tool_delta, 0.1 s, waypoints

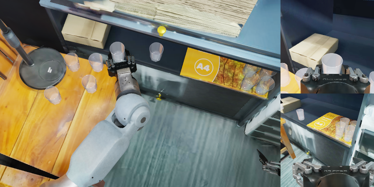R 407 1068 206, -26 60 76, 94 -2 34, 104. L -77 1080 526, -19 48 86, 98 0 22, 48. Camera 1196, 0 95 33, 100 0 0

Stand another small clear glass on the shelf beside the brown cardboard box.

L495514509468501518482
